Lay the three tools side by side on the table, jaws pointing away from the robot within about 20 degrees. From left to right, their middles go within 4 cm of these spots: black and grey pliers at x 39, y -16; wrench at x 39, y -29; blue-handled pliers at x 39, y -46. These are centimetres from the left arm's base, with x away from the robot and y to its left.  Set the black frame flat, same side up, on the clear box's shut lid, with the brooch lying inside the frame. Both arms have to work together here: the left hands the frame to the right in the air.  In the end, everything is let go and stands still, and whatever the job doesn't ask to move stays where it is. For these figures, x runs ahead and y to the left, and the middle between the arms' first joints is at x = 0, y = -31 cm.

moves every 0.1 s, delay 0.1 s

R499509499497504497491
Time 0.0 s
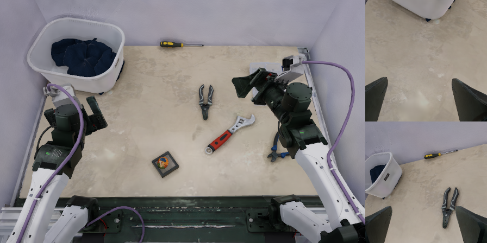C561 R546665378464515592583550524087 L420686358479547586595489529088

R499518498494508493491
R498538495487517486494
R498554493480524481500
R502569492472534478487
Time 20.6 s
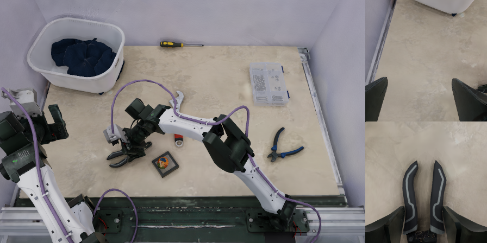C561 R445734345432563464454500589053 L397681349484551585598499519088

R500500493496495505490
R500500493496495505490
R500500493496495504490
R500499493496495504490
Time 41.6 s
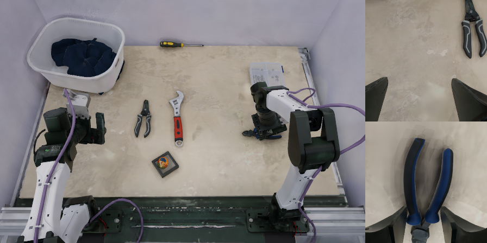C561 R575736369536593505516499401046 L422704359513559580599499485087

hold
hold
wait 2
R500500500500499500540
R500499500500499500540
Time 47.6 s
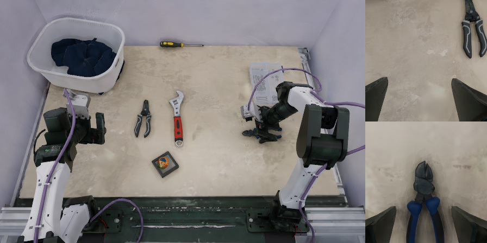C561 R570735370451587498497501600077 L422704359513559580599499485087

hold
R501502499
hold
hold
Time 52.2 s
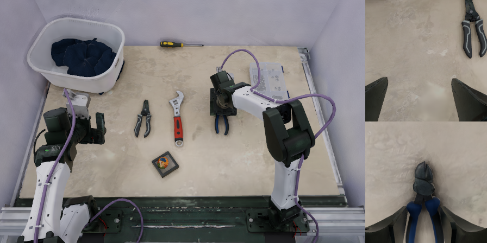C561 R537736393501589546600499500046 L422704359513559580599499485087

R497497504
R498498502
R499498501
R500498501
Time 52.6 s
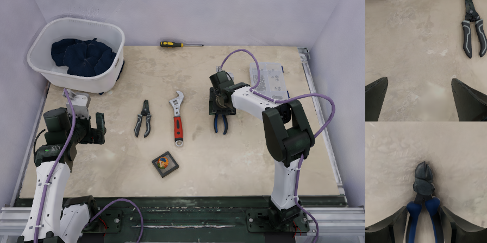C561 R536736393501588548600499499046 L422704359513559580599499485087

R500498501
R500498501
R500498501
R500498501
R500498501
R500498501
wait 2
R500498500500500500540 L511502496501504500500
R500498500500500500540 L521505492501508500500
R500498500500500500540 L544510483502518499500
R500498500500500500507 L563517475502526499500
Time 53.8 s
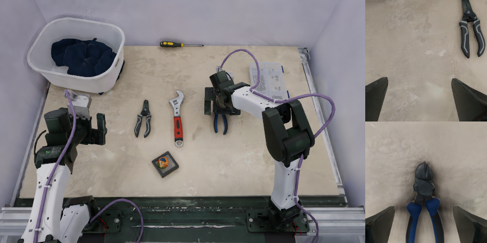C561 R536735394501588548600500499085 L426704357517557580598500479087

R500489498 L578522469501532499500
R500480496 L584522467502534498500
R501459493 L584521467502533498500
R501441488 L582521468503531497500
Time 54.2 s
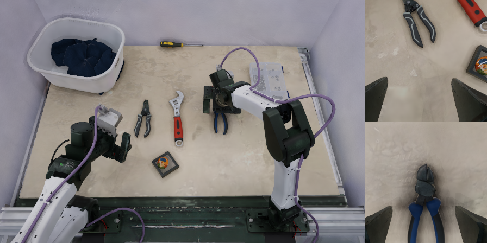C561 R535733394501588548600500499087 L452710346547555568582500443087

R502433480505488500500 L575519473503528496500
R502434472511477500500 L570518477503525496500
R503456462515462501500 L551522487503517496500
R501478459517451502500 L536524493503511496500
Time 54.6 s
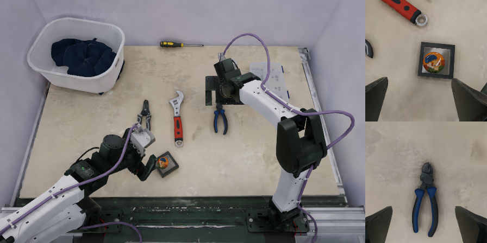C561 R536712390492582557599501513087 L475718337567555550560500420087

R497492464520444506500 L520523499503505495500
R494494471522441510500 L512517502504502495500
R493489476523441516500 L509507503504500495500
R488484476523440519500 L507501502503501496500
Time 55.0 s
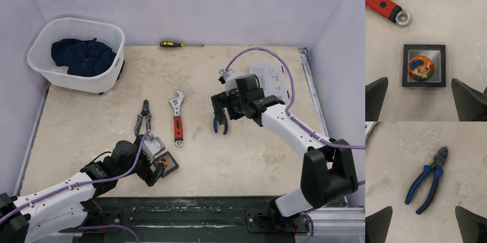C561 R539711378459572556582502558087 L478726336569555548557500418087

R484484475520445520500 L506498501502501497500
R483487472516450519500 L504500499
R483490473512459516500 L503502497
R486494474507467514500 L502503497
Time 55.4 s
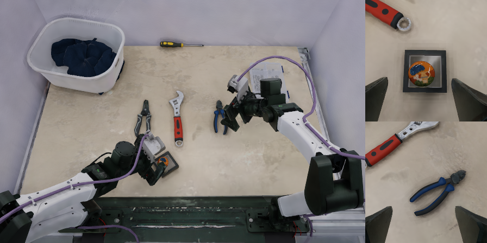C561 R537706375425553540546498589087 L479724337570551549557501418087

R489500477502478510500 L502504497
R492503481499486507500 L501504497
R494501486498491506500 L500503497
R496502488497494505500 L500501498
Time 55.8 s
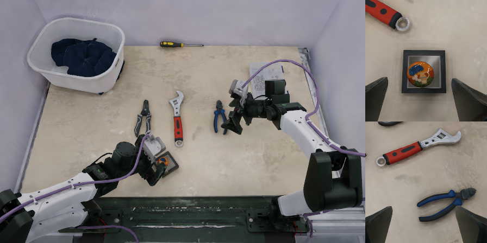C561 R535706372419549532535497593087 L479725337570552548557500418087

R498503489496496504500
R499503490496497504500
R499504491496497503500
R499504493497498502500
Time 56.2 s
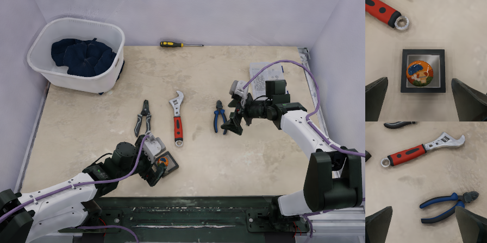C561 R535705371417547529532499595087 L479725337570552548557500418087

R499505494497499501500
R500504496
R500504498
R501504498
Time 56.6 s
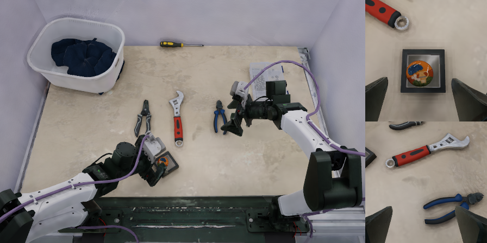C561 R534705370416547528531500595087 L479725337571552548557500418087

R501502500
hold
hold
hold
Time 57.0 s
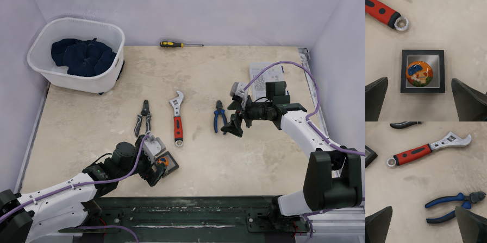C561 R534706369416547527531501595087 L479725337571552548556500417087

L501507499
L502514498
L502518498
L501518500
L502513504502499498500
L503510507503498497500
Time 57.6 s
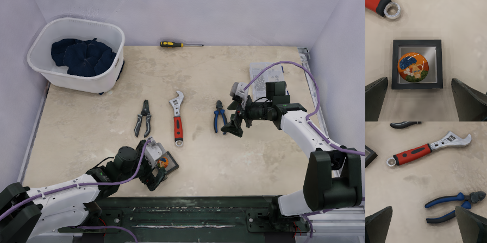C561 R534706369416547527531501595087 L479733334571554546555499417087

L504509508503498497500
L505507509503498497500
L505501509504499497500
L503499507503499498500
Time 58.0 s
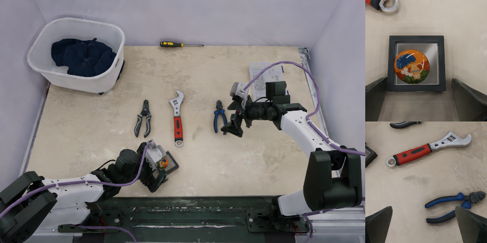C561 R534706369416547527531501595087 L480736335571553546555499417087

L500499504
L500499504
L500499504
L500500504
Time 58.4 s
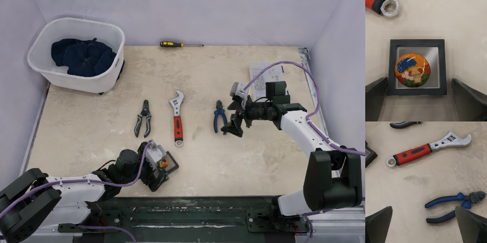C561 R534706369416547527532501595087 L480736335572552547555499417087

L500500503
L499500502
L500499502
L499499502
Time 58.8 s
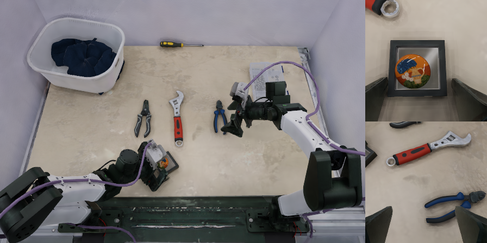C561 R535706369416547528532501595087 L480736335572552547555499417087

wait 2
L500499501500499500487
L500499501500499500487
L500499501500499500478
L500499501500500500486
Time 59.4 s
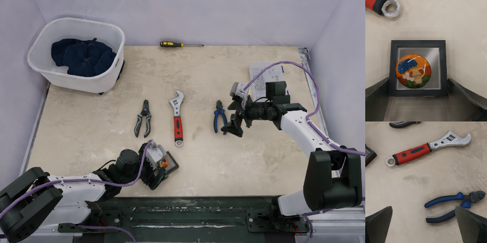C561 R535706369416547528532501595087 L480736336571552547556499417072

L500498501500500500460
L500498500500500500460
L501498500500500500460
L501498500
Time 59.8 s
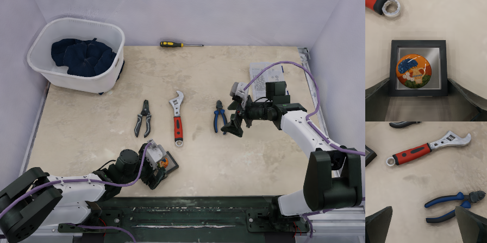C561 R535706369416547528532501595087 L480736336571552547556499417072

L501489501
L501479501
L502459504500501500490
L503445506500503500490
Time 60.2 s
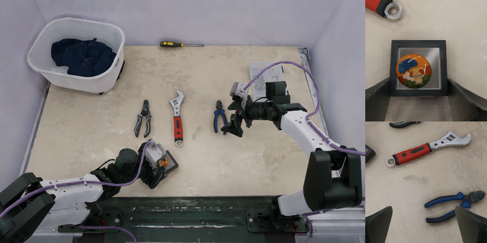C561 R535706369416547528532501595087 L481727337573548549556500417072

L507455521498513502490
L509474534496524505490
R490503501500498500500 L513497545495534507490
R480506502501495501500 L519509544494542506490
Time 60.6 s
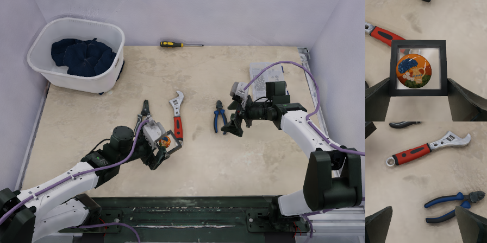C561 R535706370416547528532501595087 L482715351575550543549501413072

R467510505501492501500 L526502538497547501490
R456511506502490502500 L529489539501548496490
R451510508503489503500 L526488532501544495490
R451508510505490503500 L519494523499540496490
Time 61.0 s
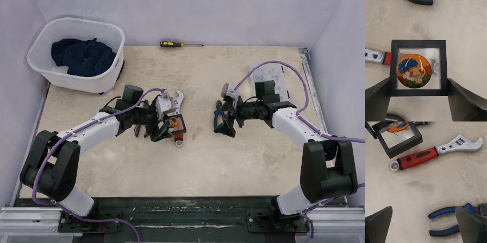C561 R525711370414547519524504597087 L490714372584553513514502401072

R460504510505492503500 L511501506496531497490
R467501509505493503500 L506502496494525497490
R479497507505496502500 L502503485492517497490
R487496504504497502500 L501502483492511497490
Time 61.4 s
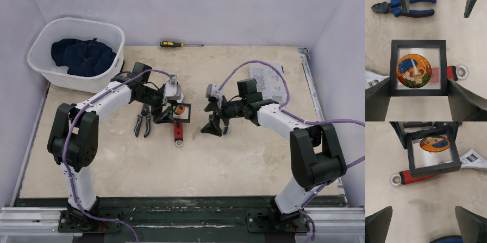C561 R515714373412545514517504598087 L494714379584554494490504401072

R491496501504498501500 L500502483493507497490
R493497500503498501500 L500501486494505497490
R493497499503498501500 L501500489494504496490
R493497499503498501500 L502499490495503496490
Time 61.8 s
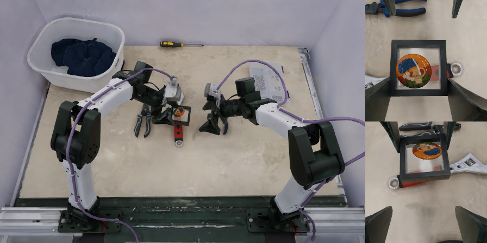C561 R514714373412545514517502599087 L493714376583554490487502401072

R494498499 L502499493495502496490
R496499499 L501500496497501497490
L501500498498501498490
hold
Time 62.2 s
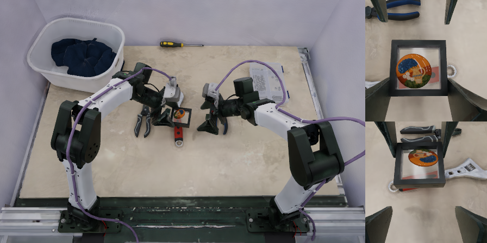C561 R513713373411544514515500599087 L493714375585551486485498401072

R500501498
R501501498
R501502498
R501502498
